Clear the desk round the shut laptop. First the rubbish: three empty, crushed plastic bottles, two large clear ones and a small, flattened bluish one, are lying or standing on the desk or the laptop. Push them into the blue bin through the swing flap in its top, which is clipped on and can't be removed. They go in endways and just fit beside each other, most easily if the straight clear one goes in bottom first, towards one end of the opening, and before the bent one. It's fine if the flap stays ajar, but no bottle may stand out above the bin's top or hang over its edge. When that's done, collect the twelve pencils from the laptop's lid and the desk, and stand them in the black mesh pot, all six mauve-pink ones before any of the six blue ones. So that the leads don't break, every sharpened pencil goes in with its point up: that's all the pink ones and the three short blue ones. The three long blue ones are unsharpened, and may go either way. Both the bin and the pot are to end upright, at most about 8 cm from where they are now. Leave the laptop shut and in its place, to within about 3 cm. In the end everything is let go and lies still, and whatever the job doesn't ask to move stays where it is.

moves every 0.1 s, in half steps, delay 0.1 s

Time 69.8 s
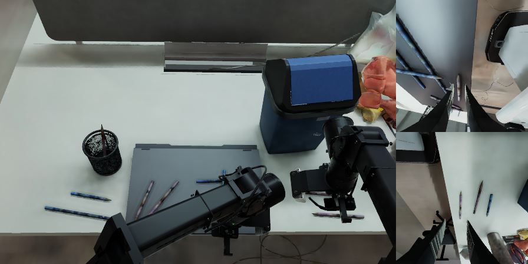C555 R583686333517598499506500600037 L515701326484597517495516401022

L500514506
L498516506
L500516506
L500514506
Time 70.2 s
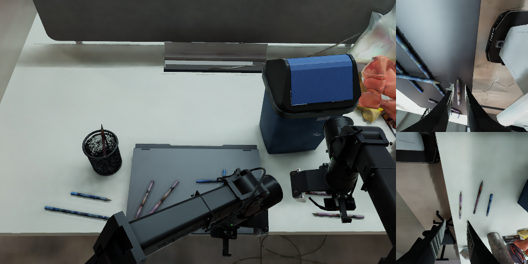C555 R583686333517598499506500600037 L515704327484597517495517402022

L500514506
L498518506
L499522508
L500500500
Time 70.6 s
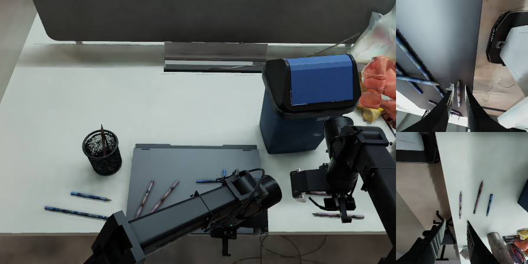C555 R583686333517598499506500600037 L515704327485597518494517402022

L500500500
hold
L497506503
L497506501
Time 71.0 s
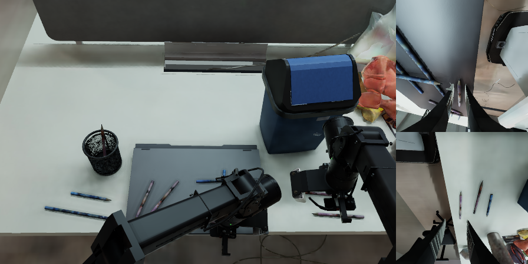C555 R583686333517598499506500600037 L515704327485597518495517402022

L497506501
L497506501500500500478
L497508501500500500478
L499504502500500500491
L502502501500500500495
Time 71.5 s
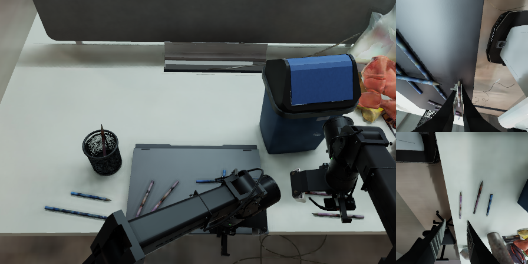C555 R583686333517598499506500600037 L514704327484597518495517402007

L497468503501498498495
L490434505501494496495
L451422526508476477495
L414422547513456460495
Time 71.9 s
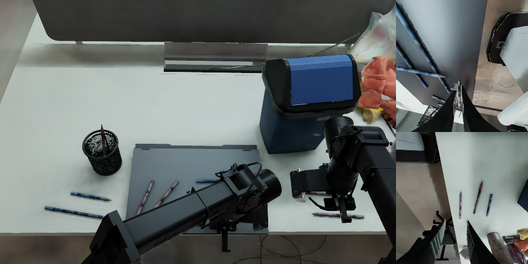C555 R583686333517598499506500600037 L511697327487597518499518402007

L403424569520444448495
L405430575525442445495
L407436568525444445495
L412432565525446445495
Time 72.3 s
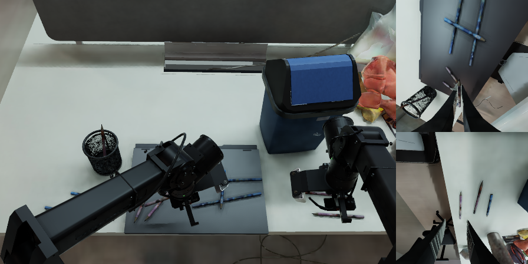C555 R583686333517598499506500600037 L491685339505595529537526410007

L411428569529446446495
L409428570531446447495
L407428568532450448495
L407428570534452450495
